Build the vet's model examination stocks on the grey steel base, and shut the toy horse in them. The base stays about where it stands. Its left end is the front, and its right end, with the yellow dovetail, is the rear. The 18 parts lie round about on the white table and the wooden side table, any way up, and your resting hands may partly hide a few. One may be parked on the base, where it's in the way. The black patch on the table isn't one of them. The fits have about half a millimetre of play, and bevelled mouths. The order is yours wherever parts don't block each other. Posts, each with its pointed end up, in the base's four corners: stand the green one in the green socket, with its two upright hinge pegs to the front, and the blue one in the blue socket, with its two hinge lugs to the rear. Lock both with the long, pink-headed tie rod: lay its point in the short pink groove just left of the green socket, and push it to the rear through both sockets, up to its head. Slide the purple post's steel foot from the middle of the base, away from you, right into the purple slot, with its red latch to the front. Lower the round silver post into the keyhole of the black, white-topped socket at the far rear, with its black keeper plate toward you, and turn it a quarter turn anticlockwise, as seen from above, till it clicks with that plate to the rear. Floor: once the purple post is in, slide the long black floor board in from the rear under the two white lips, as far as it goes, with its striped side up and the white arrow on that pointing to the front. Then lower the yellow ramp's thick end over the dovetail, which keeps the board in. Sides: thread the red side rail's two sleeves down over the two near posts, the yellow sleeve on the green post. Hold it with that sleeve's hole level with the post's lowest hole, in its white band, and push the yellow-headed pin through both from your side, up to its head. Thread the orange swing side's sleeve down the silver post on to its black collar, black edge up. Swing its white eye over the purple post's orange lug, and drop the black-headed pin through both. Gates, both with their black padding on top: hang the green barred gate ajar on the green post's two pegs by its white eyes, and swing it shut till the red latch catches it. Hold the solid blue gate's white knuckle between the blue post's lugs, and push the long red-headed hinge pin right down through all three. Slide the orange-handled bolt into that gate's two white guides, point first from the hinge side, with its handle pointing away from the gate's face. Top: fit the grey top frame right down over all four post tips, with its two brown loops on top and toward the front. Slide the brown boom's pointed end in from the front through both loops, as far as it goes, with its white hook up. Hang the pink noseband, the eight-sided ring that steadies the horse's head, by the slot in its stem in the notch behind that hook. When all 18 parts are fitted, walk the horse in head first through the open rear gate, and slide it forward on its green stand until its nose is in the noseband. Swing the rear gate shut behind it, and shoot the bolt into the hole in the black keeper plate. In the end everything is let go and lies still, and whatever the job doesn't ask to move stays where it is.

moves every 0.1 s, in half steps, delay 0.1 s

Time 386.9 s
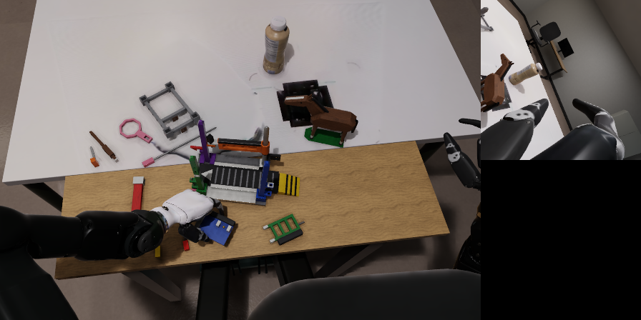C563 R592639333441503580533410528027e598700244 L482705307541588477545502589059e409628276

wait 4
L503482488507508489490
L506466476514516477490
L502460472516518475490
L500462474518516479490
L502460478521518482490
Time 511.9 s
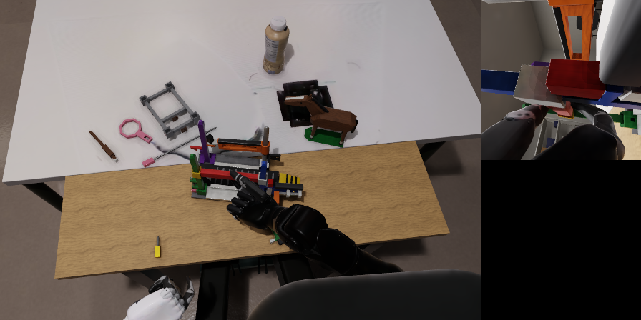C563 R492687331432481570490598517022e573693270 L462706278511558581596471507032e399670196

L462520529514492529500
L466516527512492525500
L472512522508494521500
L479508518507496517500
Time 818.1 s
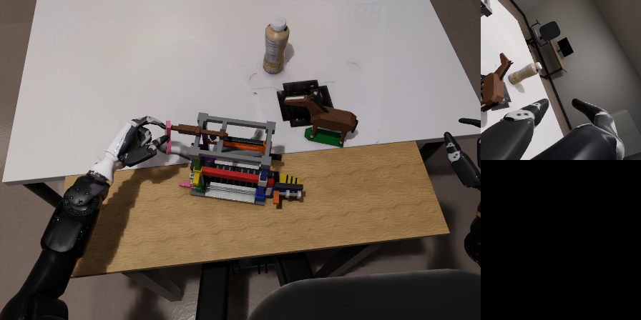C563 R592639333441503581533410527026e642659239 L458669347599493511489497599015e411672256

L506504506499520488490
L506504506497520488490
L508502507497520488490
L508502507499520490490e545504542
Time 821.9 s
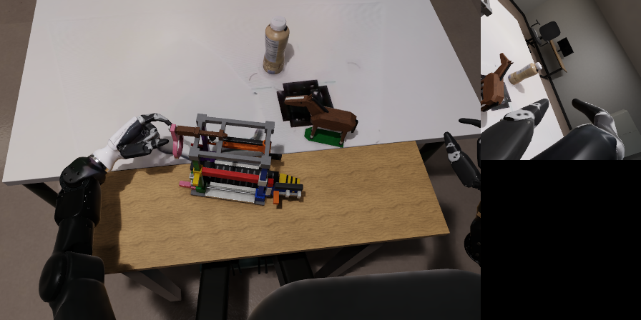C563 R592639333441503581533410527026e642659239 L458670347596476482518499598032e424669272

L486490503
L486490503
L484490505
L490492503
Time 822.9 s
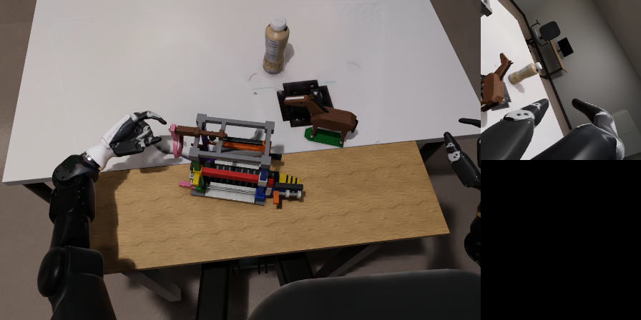C563 R592640334441503580534410529035e642659240 L454668348596477482518499598032e422668271

R490508545479492510539 L447520482507482511500
R490504549481492511519 L436526477505480512500
R486504557481492513505 L438530471505478514500
R481512567475490514500 L442524469511474515500
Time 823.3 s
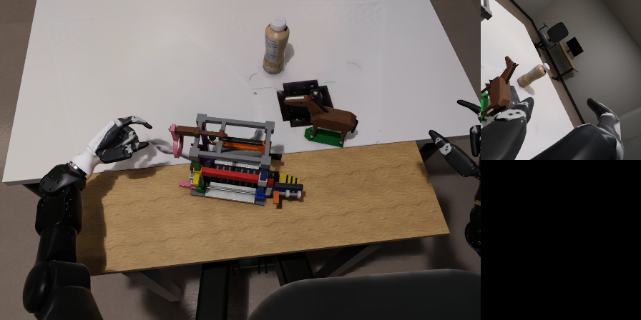C563 R591643343436511576539420545061e640659246 L443671344599485496503493600032e417670264

R484502545485494509500 L462516477507484511500e482528450
R483504543485496509500 L466514475505484510500e488532451
R480522555477494514500 L466500475511478509500
R483518543483494511500 L476504478510484507500
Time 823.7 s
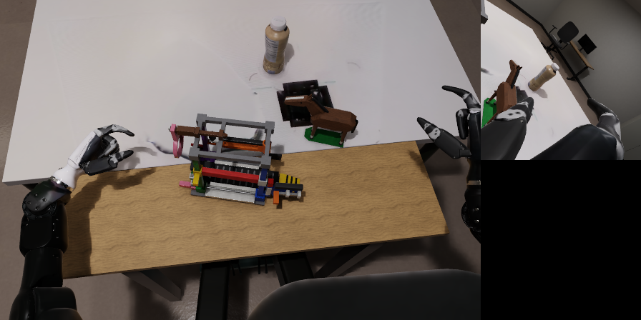C563 R588647352432517572542429557061e638659252 L437671341599492507492486599032e412674255

R481518541485496511500 L476506476507484511500
R478534548477494514500 L480500478511480515500
R479534540479494512500e483496539 L484496477509484511500e503528458
R479536536483494513500e483496533 L486498477509484511500e511534459
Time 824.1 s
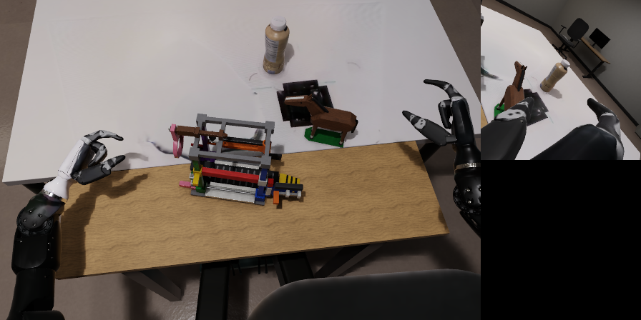C563 R585654360428521566546443568061e633661259 L432671336598502521480477595032e410678245

R479544538481490513500 L491490481513480509500
R484536531483492511500 L497494484510484507500
R484542525485492515500 L497494484509484509500
R486556523482488519500 L497490486511480511500
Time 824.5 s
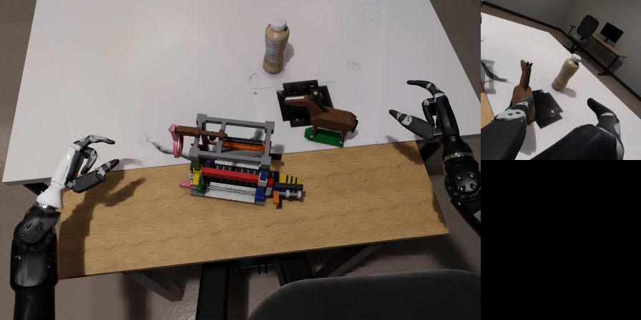C563 R582663365422521559546456577061e630662263 L431668334594506534470467589032e411682238

R488556519483490515500 L501490486509484509500e520528473
R493558513485490515500 L501488486509484509500e524530476
R493562510486488519500 L501482488511480507500
R497566508487490517500 L501482488512482505500
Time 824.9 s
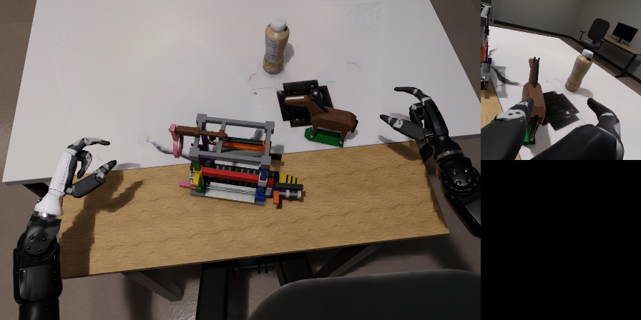C563 R581672367416518551544468584062e626666265 L431664332589509545463458583032e413686234

R491568507486488519500 L499478484513482507500
R488574505484484523500 L495472482515478509500
R488558503487488517500 L495478486510484507500
R478546504487486515494 L493476483511482507500
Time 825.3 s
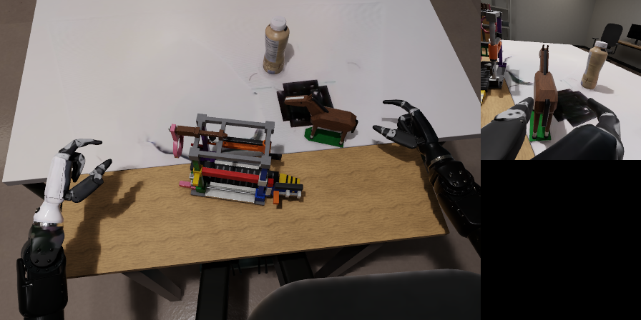C563 R580686368410512542540482590062e621671268 L430659329582510556456448573032e415688229

R467542505486480521494 L487466481517476511500
R455536509486476523500 L484454473519474512500
R445526508486474523500 L482452471519474512500
R461506509495484514500 L482454471519476510500
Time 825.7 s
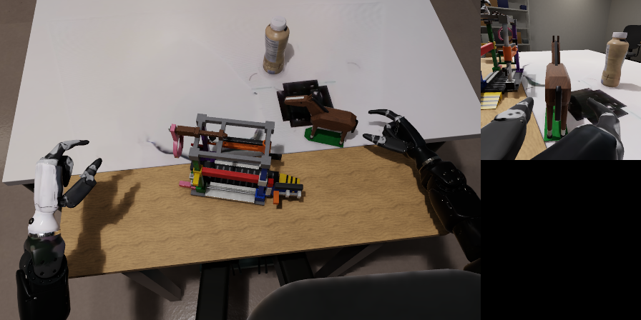C563 R574693367403502526525497597061e614673273 L427650324570508571450435557032e416690225

R481496509500496504500 L486462473515480507500
R492494505e486510501 L488470479511482507500
R498496502e488512499 L489476481510486505500
R500496500 L491480485508490503500
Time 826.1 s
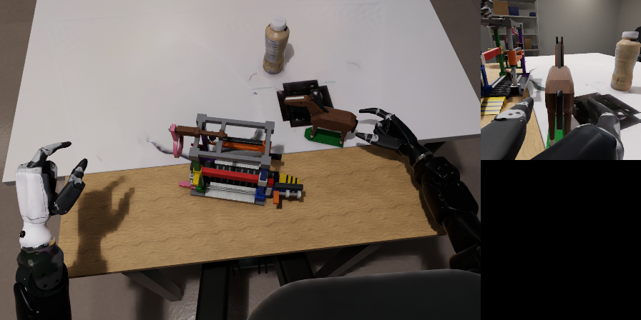C563 R572692369403501524524497597061e610674276 L424643320560505580447427544032e417691223

R494506496 L493486487506490502500
L493488491506492502500
L495490492504494502500
L495490492504494502500
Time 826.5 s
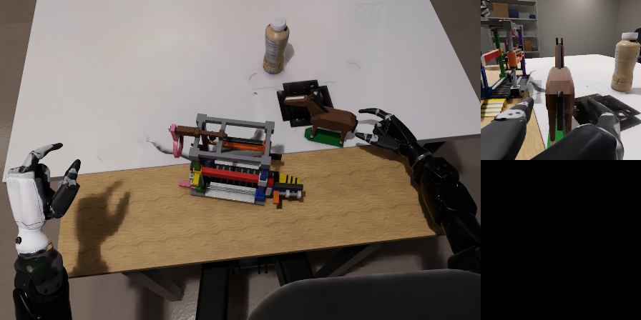C563 R571693369403500524524497597061e609675275 L423640317556503583447424538032e418692222

L495490492504494502500
L492492493504492502500
L494496496
hold
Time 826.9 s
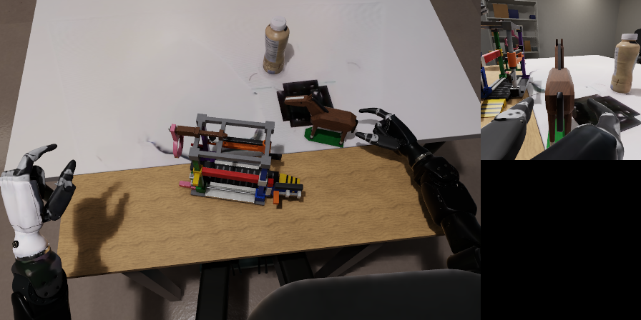C563 R571693368403500524524497597061e609675275 L423638316553502585448422534032e418692222

hold
hold
hold
hold
hold
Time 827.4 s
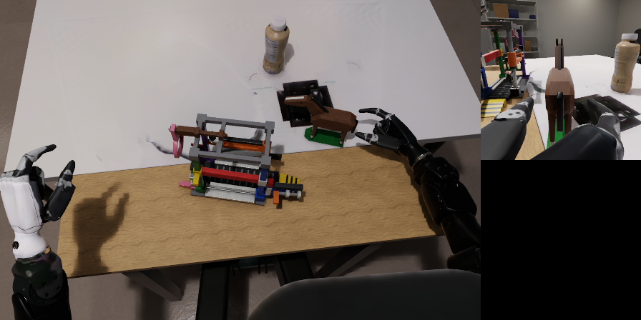C563 R571693368403500524524497597061e608675275 L422638316553502585447422534032e418692221

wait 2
R484502503
R465504507
R459502509
R461500509
R471496508
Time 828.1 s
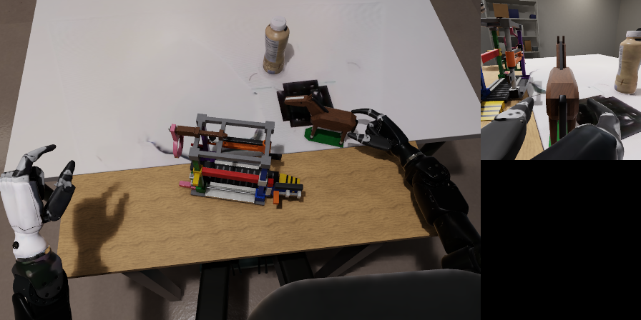C563 R565694369403500524524498597061e607676276 L422638316553502585447422534032e418692221

R479496506
R490498505502500500460
R496498504502500500460
R500498504500500500468
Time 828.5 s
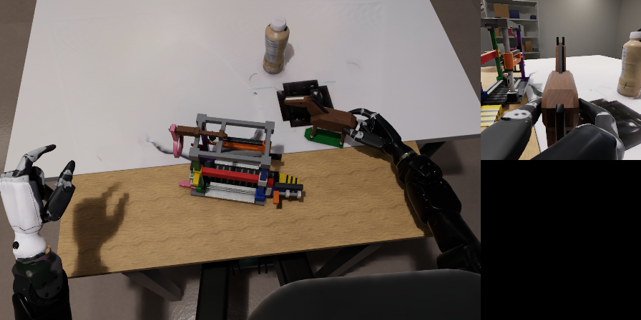C563 R563694370403500523523498597038e605676277 L422638316553502585447422534032e418692221

R502498504500500500467
R500498502500500500467
R500498502500500500467
R500478500
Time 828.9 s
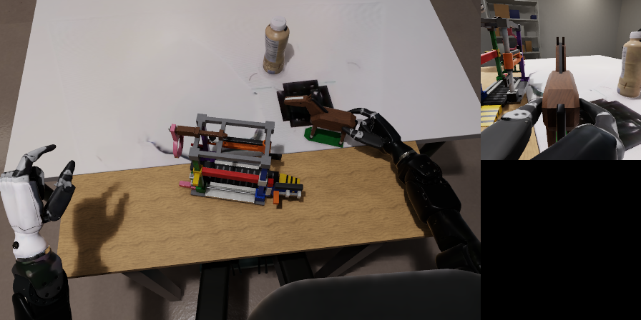C563 R562694370403500523523498597038e606676277 L422638316553502585447422534032e418692221

R502460500
R502444500e521494492
R510436503e521492492
R508454503
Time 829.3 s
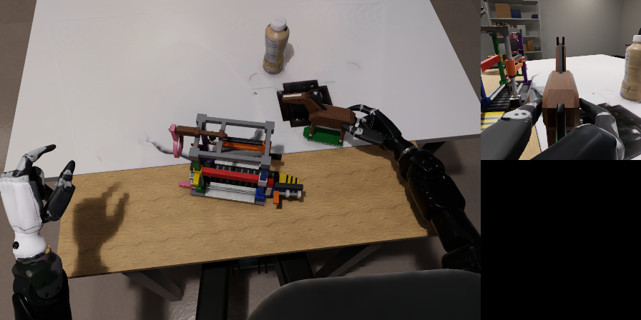C563 R561686370402501522522499598038e608675276 L422638316553502585447422534032e418692221

R506476500
R506490502
R504490502
R504488502
R504490502
R504490502
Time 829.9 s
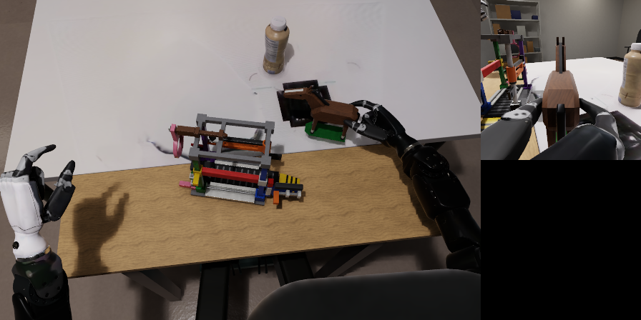C563 R562685370402501522522499598038e609675276 L422638316553502585447422534032e418692221

R502494502
R502494500
R500496500
hold
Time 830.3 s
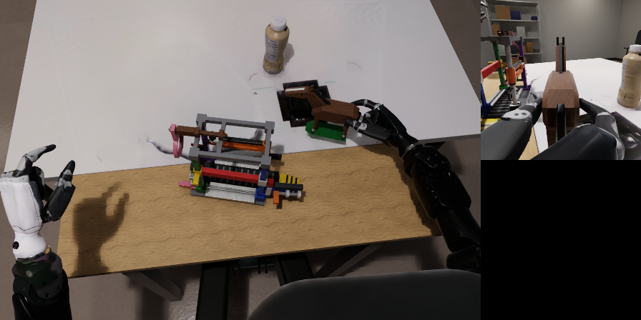C563 R562684370403500522522498597038e609675275 L422638316553502585447422534032e418692221

hold
hold
R508488475
R514476447
R518488453
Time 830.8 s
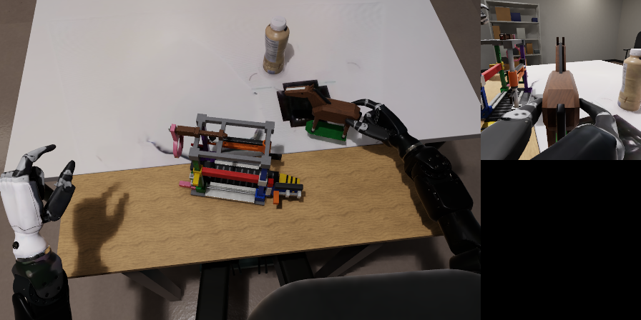C563 R562680366403499522522498597038e612675272 L422638316553502585447422534032e418692221

R512498449498498498490
R501492436496496500490
R497490440498494500490
R509508439498494498490
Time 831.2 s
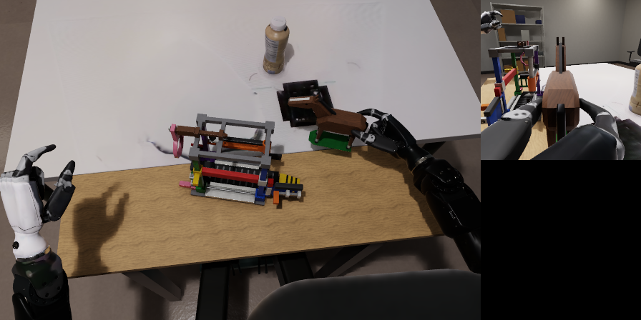C563 R562677356402499520520498598038e619676263 L422638316553502585447422534032e418692221

R513522433
R513524439498496498490
R503530438e528500452
R495530437498496500490e524500454
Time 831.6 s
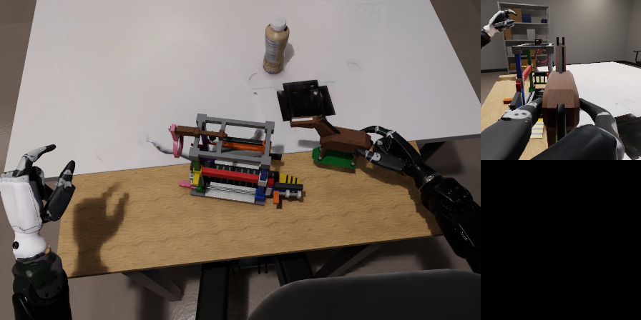C563 R563680343401499517517497598038e625677254 L422638316553502585447422534032e418692221

R489532437496494498490
R495526463
R488520475
R479516480
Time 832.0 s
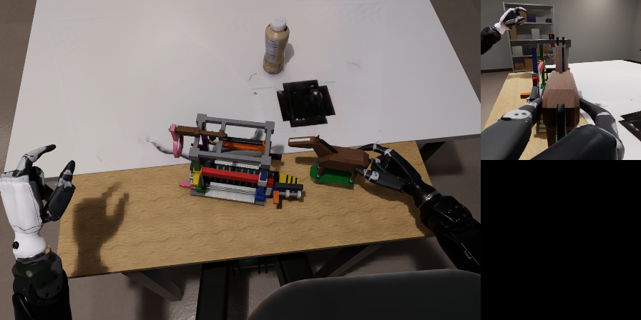C563 R562683337401499516516499599038e627678249 L422638316553502585447422534032e418692221

R474516478
R475516480498496500490
R479516482
R483514487
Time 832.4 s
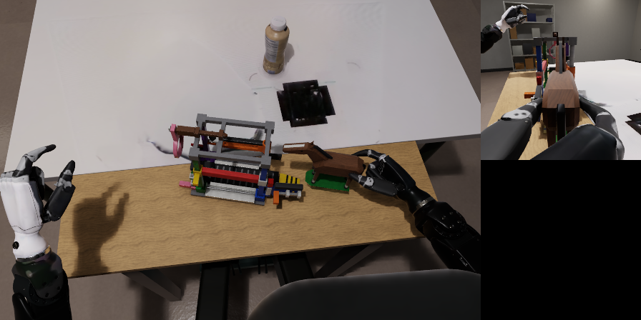C563 R558685334401499515515499599038e626679247 L422638316553502585447422534033e418692221

R483512487
R483512487
R483512487
R487512491
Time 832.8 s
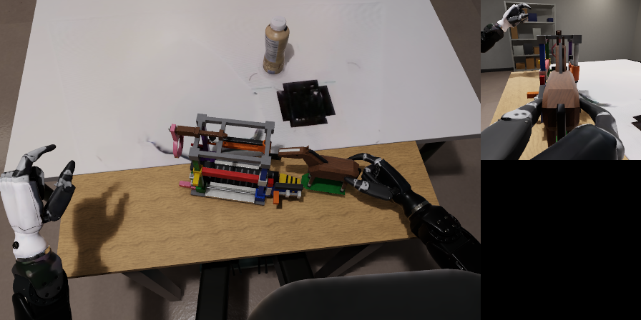C563 R556685332401499515515499599038e626680247 L422638316553502585447422534033e418692221

R492510493
R494508496
R496506496
R496506496
R496506498
R496506498
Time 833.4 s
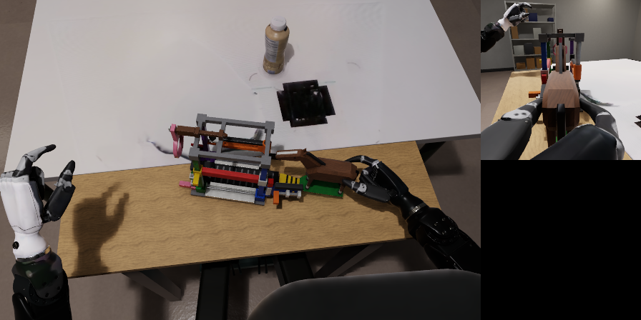C563 R555686331401500515515499599038e625680246 L422638316553502585447422534033e418692221

hold
hold
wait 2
R494500502
R488500501
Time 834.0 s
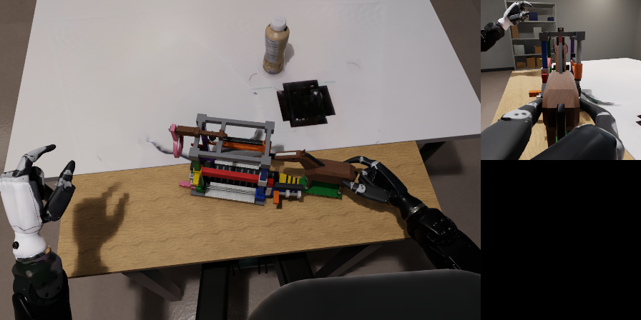C563 R555687331401500514514499599038e625681247 L422638316553502585447422534033e418692221

R484498503
R482496505
R482496505
R488496503
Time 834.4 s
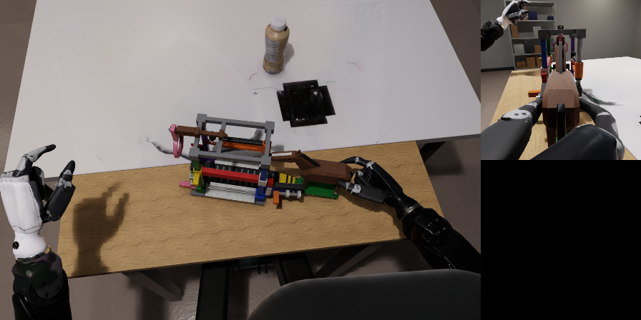C563 R552688332401500514514500599038e623682247 L422638316553502585447422534033e418692221

R488494503
R486496505
R482496505502498502490
R482494505e499494516
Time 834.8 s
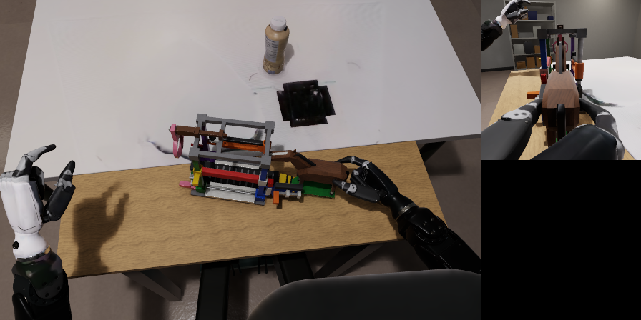C563 R550688332401500514514500599038e622682248 L422638316553502585447422534033e418692221

R484496505e501492516
R490494505
R491492507
R490492505
